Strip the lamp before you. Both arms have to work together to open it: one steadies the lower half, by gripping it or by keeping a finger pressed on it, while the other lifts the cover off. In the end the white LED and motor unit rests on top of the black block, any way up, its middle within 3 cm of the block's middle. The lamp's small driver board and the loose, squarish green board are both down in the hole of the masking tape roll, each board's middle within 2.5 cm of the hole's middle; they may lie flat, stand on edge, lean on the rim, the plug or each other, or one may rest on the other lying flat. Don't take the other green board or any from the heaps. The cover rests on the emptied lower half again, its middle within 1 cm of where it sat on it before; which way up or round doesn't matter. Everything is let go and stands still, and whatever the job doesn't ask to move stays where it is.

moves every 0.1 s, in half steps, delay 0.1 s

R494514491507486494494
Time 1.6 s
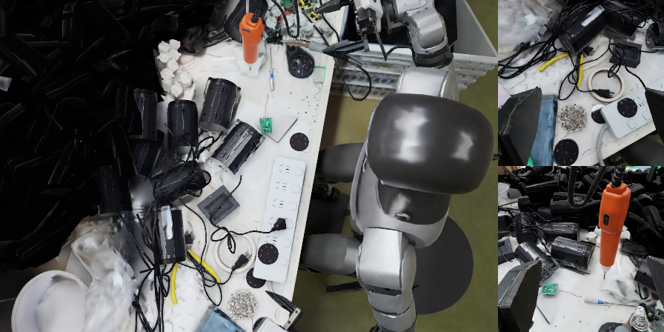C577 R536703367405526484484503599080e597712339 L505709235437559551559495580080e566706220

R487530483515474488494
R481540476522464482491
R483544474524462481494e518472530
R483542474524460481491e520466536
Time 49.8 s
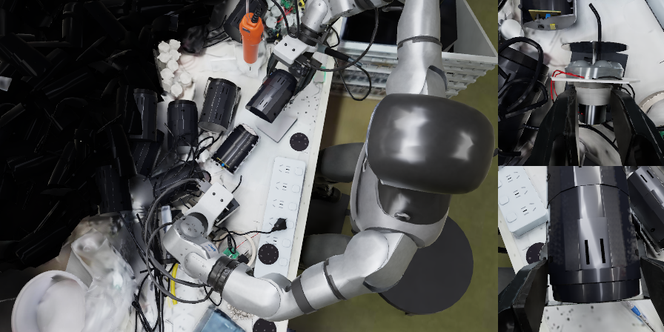C577 R520735351461570440422509562069e569670372 L485749288525584548578512438024e512697243

L500528492
L502528491
L502530491
L504526493
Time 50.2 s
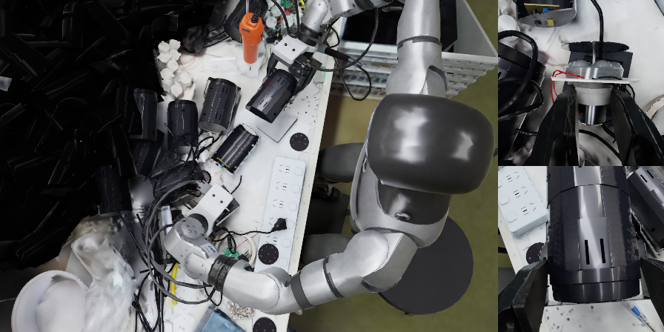C577 R520735351461570440422509562069e569670372 L484752288525584549578512439024e512698245

L503518489
L504510491
L504510491
L504510491496498501519
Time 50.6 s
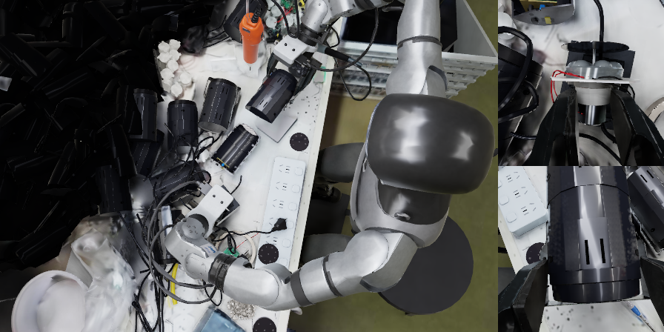C577 R520735351461570440422509562069e569670372 L484753288525584549578512439024e512699246

L504510491496500499519
L503506495498500499514
L502504499
hold
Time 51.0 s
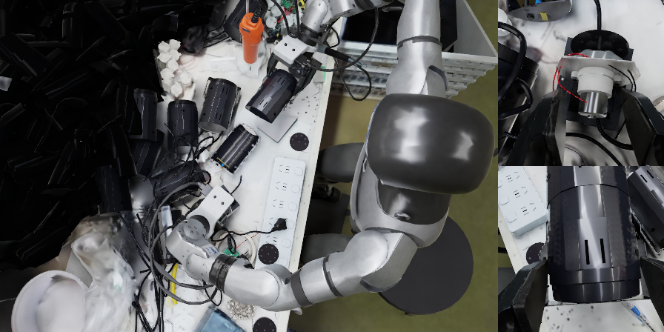C577 R520735351461570440422509562069e569670372 L485754287525584548578511439041e512699246

hold
hold
L496486493
L490470486
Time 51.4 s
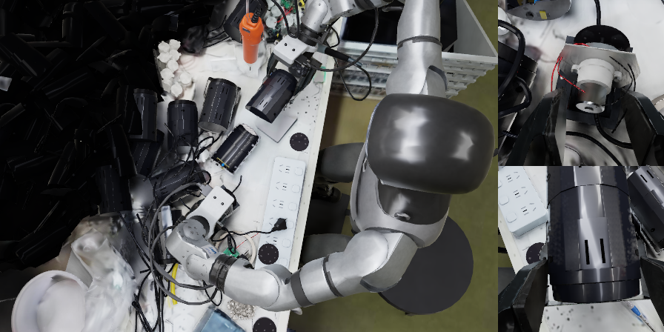C577 R520735351461570440422509562069e569670372 L485754286525585547578511439041e512698245

L489450490
L492436500
L497428505
L501424510
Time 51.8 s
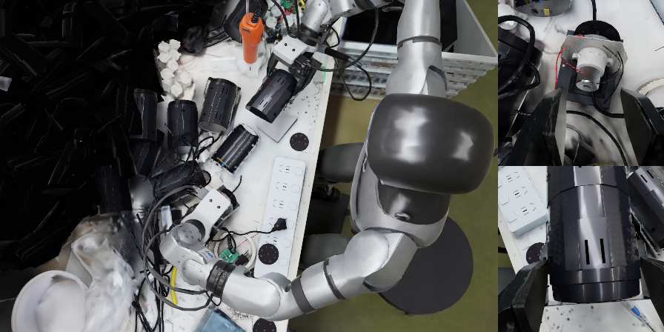C577 R520735351461570440422509562069e569670372 L483746283525586546578510439041e511695242

L501446512
L501470512
L500488508
L498490507
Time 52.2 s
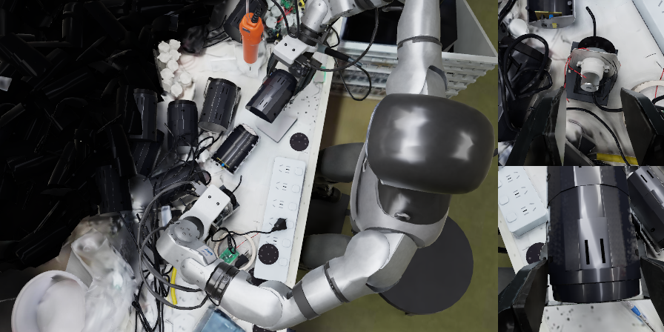C577 R520735351461570440422509562069e569670372 L484740284525585546578510438041e511693239

L497492505
L497492505
L497494505
L499496502
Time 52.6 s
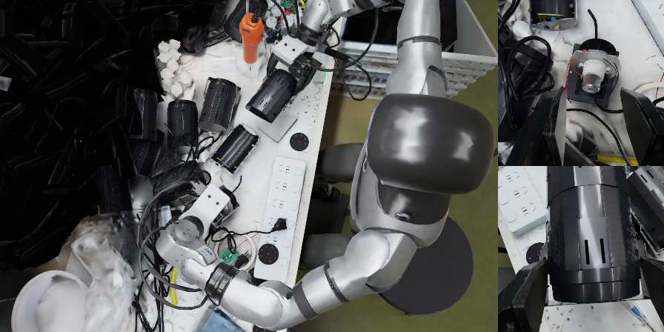C577 R520735351461570440422509562069e569670372 L483739285525585547578511439041e511693239

hold
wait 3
L499502502499504504500e500500500
L498504509497512511500e498500507
L499510519491524521500e493500514
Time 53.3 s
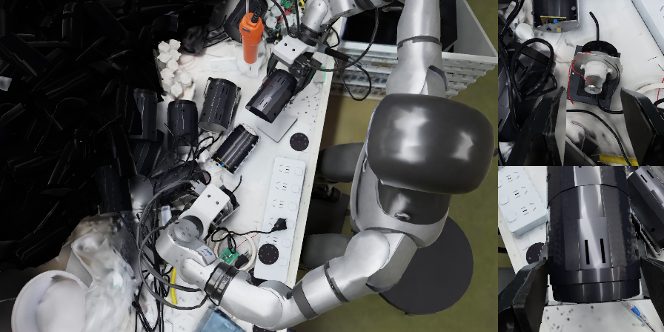C577 R520735351461570440422509562069e569670372 L483739286525584548577513438041e511693240

L502518531486540533500e490500525
L502522539482552542500e488498532
L502522545482564550500e487496538
L503520551482572557500e487494543
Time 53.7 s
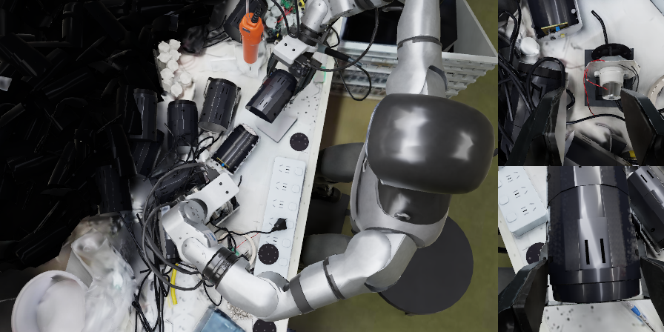C577 R520735351461570440422509562069e569670372 L483740293516592536553522418041e509692245

L505518557480580559500e487494545
L507514558481584561500e488492549
L507510556480586559500e490490548
L507506550480584559500e493488545
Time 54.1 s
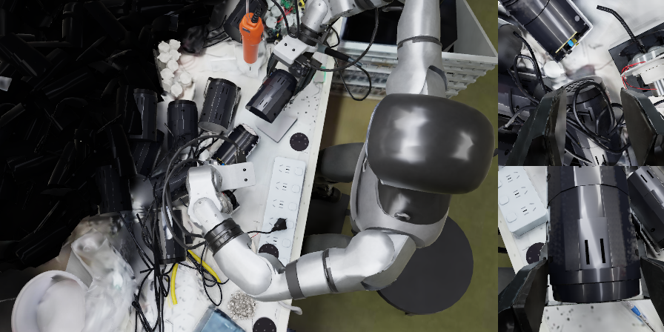C577 R520735351461570440422509562069e569670372 L484742304497597524500524403041e507690253

L508504547481580555500e495488543
L509504541482572548500e498490538
L507502533484560540500e499490533
L504502524487546530500e499492527
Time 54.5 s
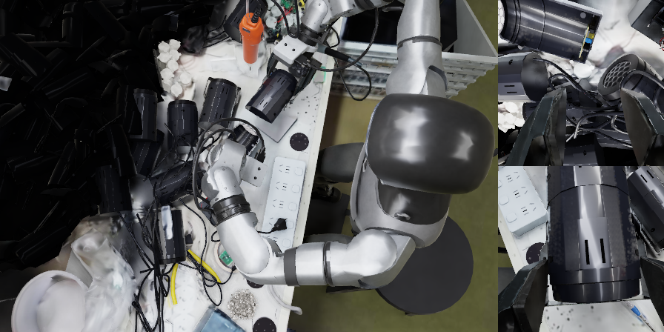C577 R520735351461570440422509562069e569670372 L486741312479596520454509412041e506688259

L502502514491530521500e500496516
L500502508495516512500e500500508
L499502504498508507500
hold
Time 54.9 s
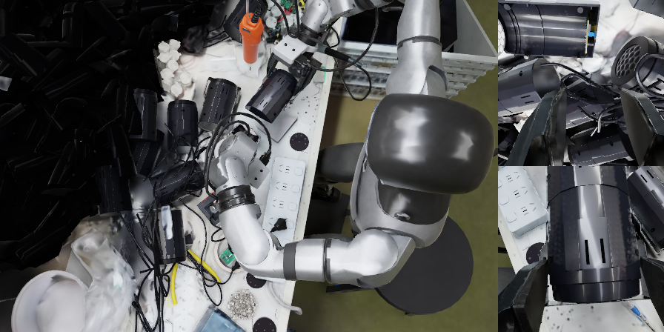C577 R520735351461570440422509562069e569670372 L487741313474595520443502418041e506688262

hold
hold
hold
hold
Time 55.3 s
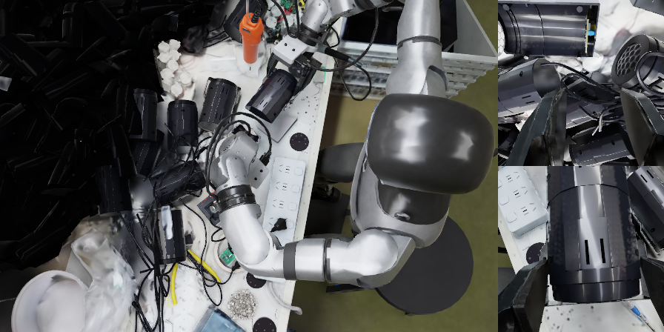C577 R520735351461570440422509562069e569670372 L486741314473594520442501418041e506688262

hold
hold
hold
L499510502500500500480
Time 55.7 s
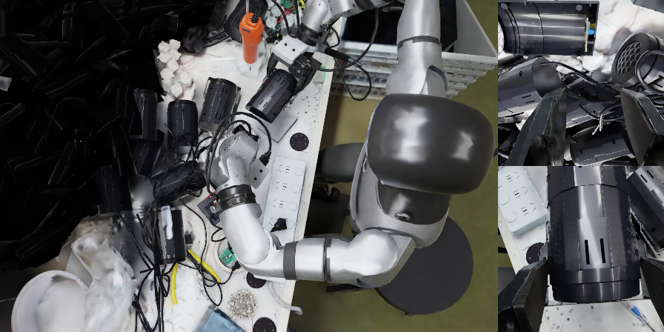C577 R520735351461570440422509562069e569670372 L486741314473594520442501419041e506688262

L497520503500500500480
L494526502500498500487
L493526498
L493524498
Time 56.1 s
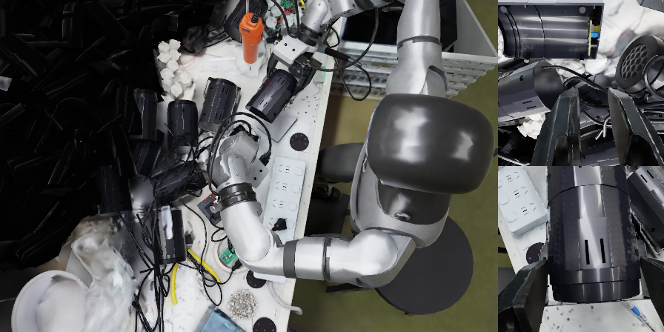C577 R520735351461570440422509562069e569670372 L486744315473594521441501419021e506689263

L493520498
L493518498
L495516497
L496516499
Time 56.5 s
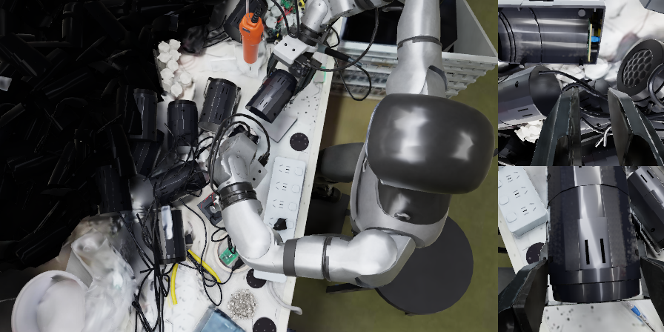C577 R520735351461570440422509562069e569670372 L486747315473594521441501419021e507690264

L495516497
L495516497
L495514497
L497512497
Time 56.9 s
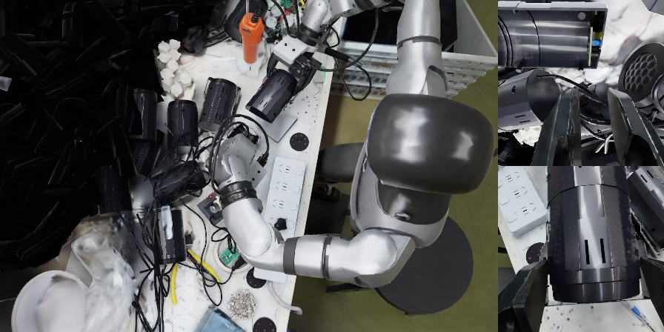C577 R520735351461570440422509562069e569670372 L485749315473594521441501419021e507691265

L497512497
L497512497
L495512497
L497512497
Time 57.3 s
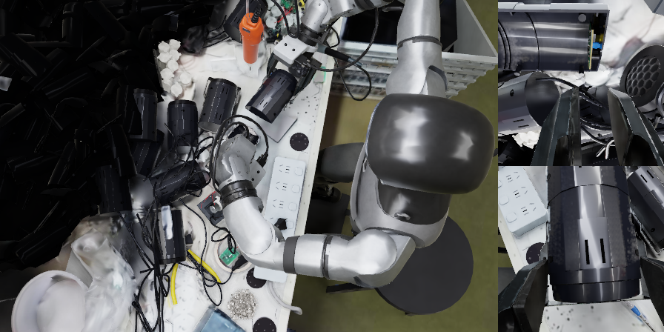C577 R520735351461570440422509562069e569670372 L485751316473594521441501419021e508691265

L497512497
L497512497
L497512497
L497512497
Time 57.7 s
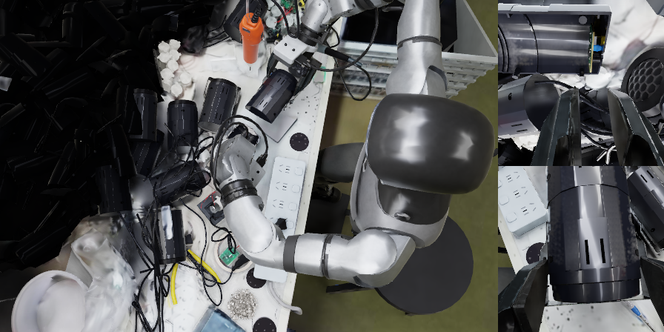C577 R520735351461570440422509562069e569670372 L485752316473594521441501419021e508692266

L497512497
L497510497
L497508495
L497506495
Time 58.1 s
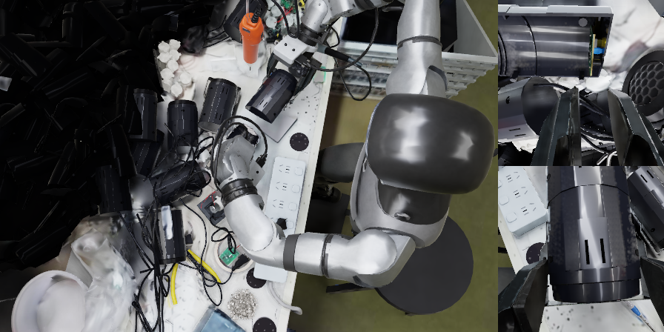C577 R520735351461570440422509562069e569670372 L484753316473594521441501419021e508692267

L498504494
L498504494
L499504496
L499502496
L499502496
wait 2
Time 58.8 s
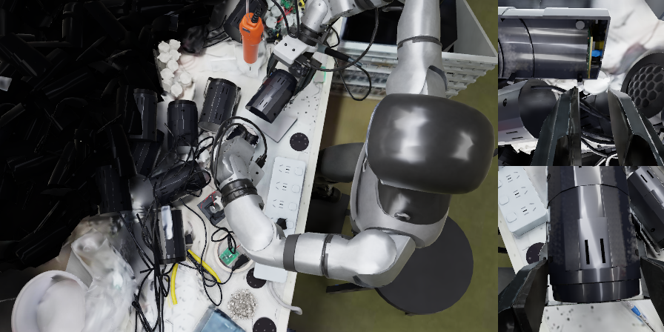C577 R520735351461570440422509562069e569670372 L484754315473594520442501419021e508693267

hold
L500504500
L500508500
L500512500
L498510501
L499510502
L498508501
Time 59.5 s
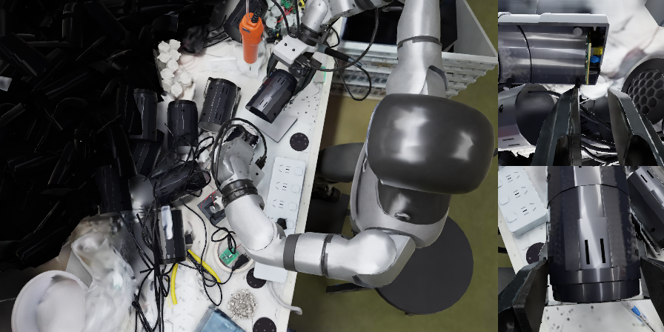C577 R520735351461570440422509562069e569670372 L484755315473594520442501418021e509693267

L500510500500498500500
L500510500
L498510501
L499506502
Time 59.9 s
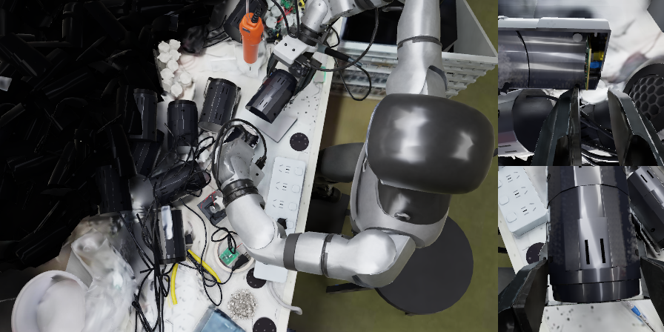C577 R520735351461570440422509562069e569670372 L484757315473594520443501418021e509694267

L498506501
L500506500
L500508500
L501510502
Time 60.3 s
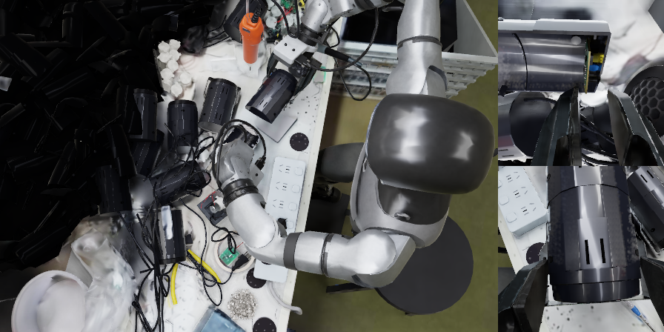C577 R520735351461570440422509562069e569670372 L484758315473594520443501418021e509694268

L501510502
L498506501
hold
L500502500500500500479
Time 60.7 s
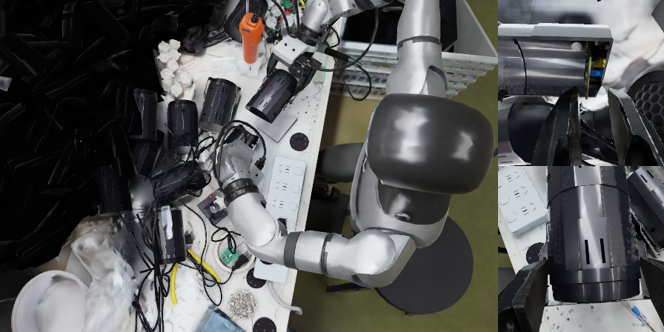C577 R520735351461570440422509562069e569670372 L484759315473594520443501418021e510695268

L501500502500502500479
L501500502500502500491
L501500502500502500491
L501500502500500500491
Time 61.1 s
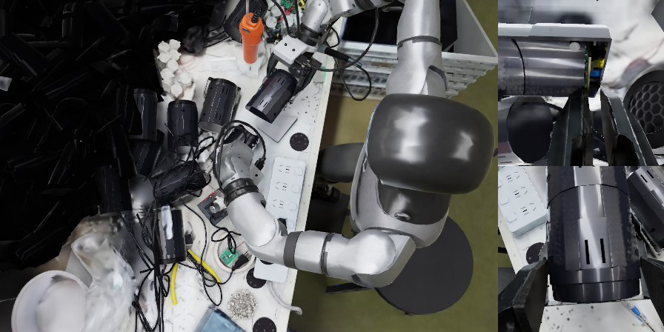C577 R520735351461570440422509562069e569670372 L484759315473594520443501418010e510695268

hold
hold
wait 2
L502500499500500500514
L502500499500500500508
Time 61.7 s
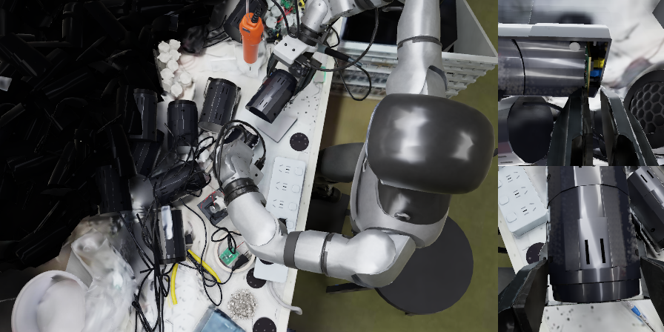C577 R520735351461570440422509562069e569670372 L484759315473594520443501418011e510695268

L502500499500500500506
hold
hold
hold
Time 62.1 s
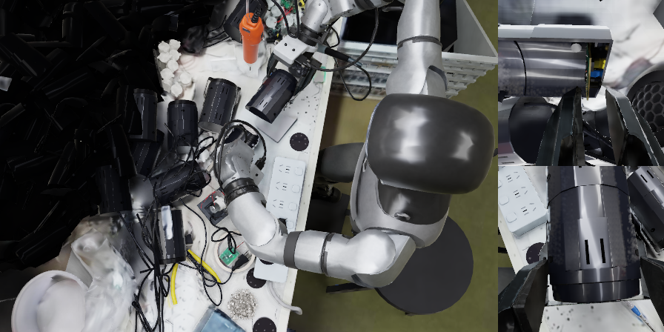C577 R520735351461570440422509562069e569670372 L484759315473594520443501418018e510695268

L500498500
L500496500
hold
hold
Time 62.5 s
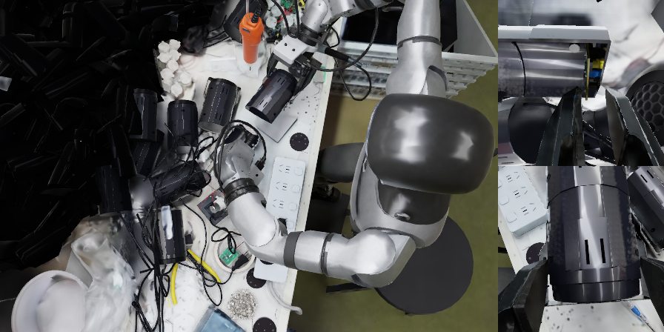C577 R520735351461570440422509562069e569670372 L484759315472594519442500418018e510695268

L501498502501500498482
L501498502501500498482
L501498502499500498491
L499498502500500500491
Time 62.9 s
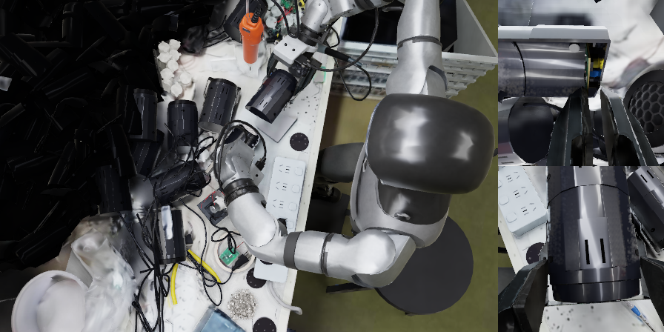C577 R520735351461570440422509562069e569670372 L484759315473594519442500418010e509695268

L499498502500500500491
hold
hold
hold
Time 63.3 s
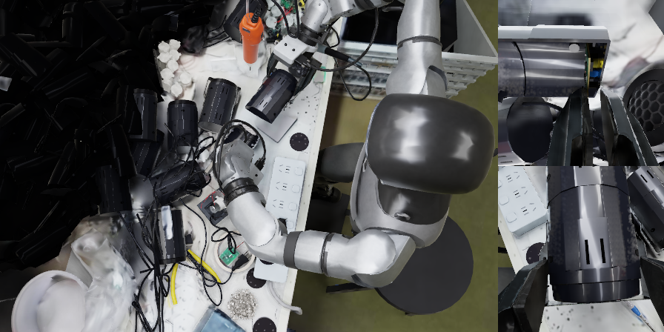C577 R520735351461570440422509562069e569670372 L484759315473594519443500418010e509694268

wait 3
L500500500500500500514
L500500500500500500508
L500500500500500500506
hold
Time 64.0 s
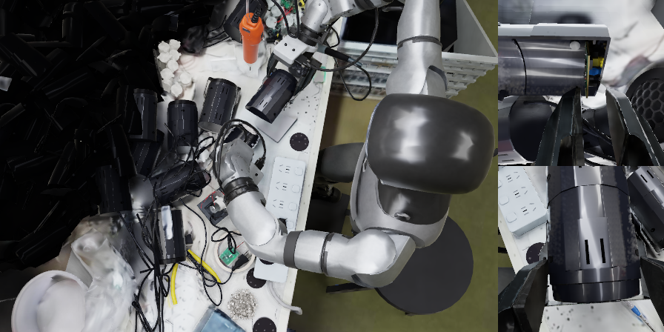C577 R520735351461570440422509562069e569670372 L484758315473594519442500418018e509694269

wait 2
L498500501
L497498503
L496498501
hold
L499500498500500500482
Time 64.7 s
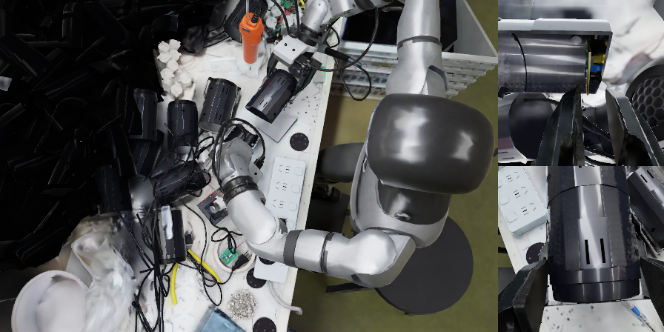C577 R520735351461570440422509562069e569670372 L484758316473594520442500418018e510694269

L499500498500500500482
L499500498500500500493
L499500498500500500494
L500500500500500500494
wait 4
L500490500
L500482500
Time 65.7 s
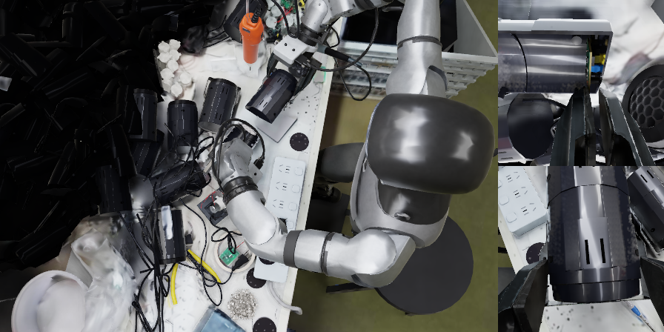C577 R520735351461570440422509562069e569670372 L483758315473594520442500418007e509693268

L502454501
L501432502
L503418503
L505416505
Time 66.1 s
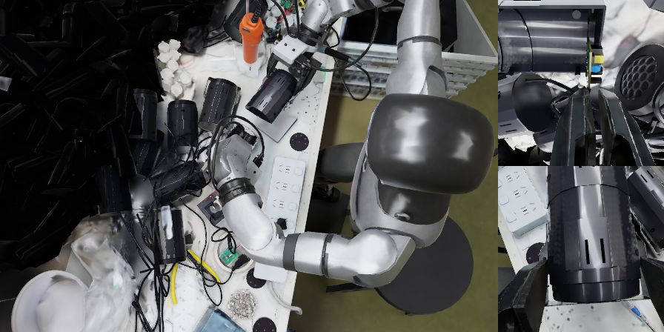C577 R520735351461570440422509562069e569670372 L483748315472594519443499418007e507690266

L507444504
L507472504
L505492503
L499496502
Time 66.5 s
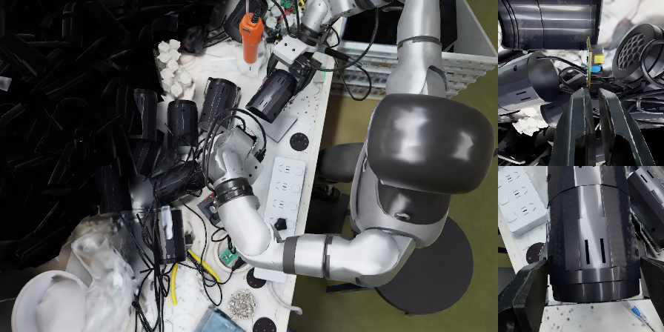C577 R520735351461570440422509562069e569670372 L484742315473594519442500418007e506687265

L499496502
L499496502
L498496501
hold
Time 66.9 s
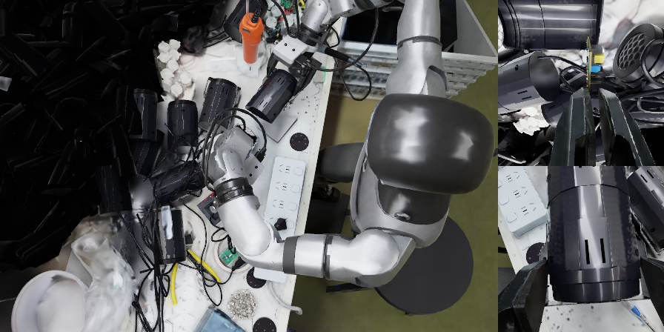C577 R520735351461570440422509562069e569670372 L484741316473594520442500418007e506687265

hold
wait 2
L502494491503500497494
L505490480507500494494
L507488473510500491494
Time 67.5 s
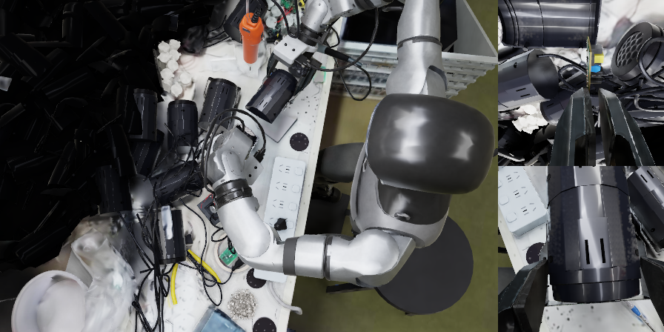C577 R520735351461570440422509562069e569670372 L483740314473594521443502418007e506686262

L514488474510500491494
L515488477510500491494
L515486477512500491494
L515488477510500491494
